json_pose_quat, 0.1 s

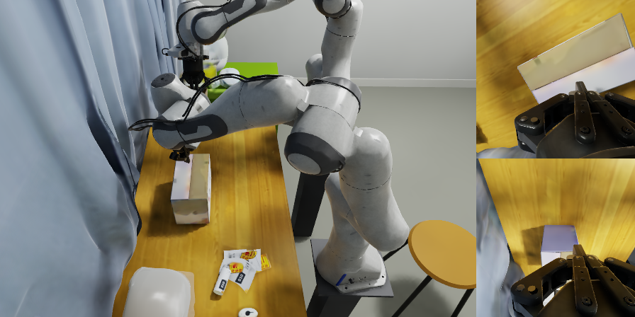R 511 -227 294, -3 34 -94, -100 -7 0, 1. L 518 35 233, -7 -8 -99, 40 91 -10, 0. Camera 319 837 1084, 2 -69 -72, -100 -3 0
{"right": {"position": [0.511, -0.227, 0.294], "rotation": [0.119, -0.719, 0.673, 0.129], "gripper": 0.001}, "left": {"position": [0.518, 0.035, 0.233], "rotation": [0.026, -0.204, -0.978, 0.044], "gripper": 0.000}}

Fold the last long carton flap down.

{"right": {"gripper": 0.000}, "left": {"position": [0.466, 0.088, 0.253], "rotation": [-0.030, -0.233, -0.972, 0.020]}}
